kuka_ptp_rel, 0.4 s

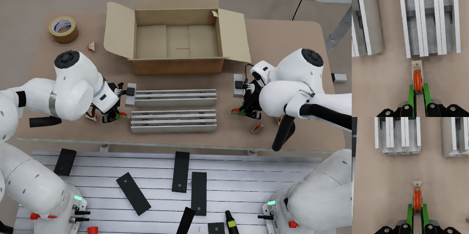R joints 43 -33 -24 -168 11 145 -78, 305 -230 51, -1 36 -93, 100 2 0, 13. L joints -29 -35 -1 -170 -17 143 71, 276 218 46, 1 -21 -98, -100 -5 0, 13. Camera -196 -9 1026, 43 1 -90, 4 -100 0

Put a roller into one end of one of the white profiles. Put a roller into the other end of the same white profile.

R: PTP_REL {A1 2.92, A2 2.02, A3 0.46, A4 0.57, A5 1.88, A6 1.76, A7 0.36}
R: GRIP(0.1)
L: GRIP(0.3)
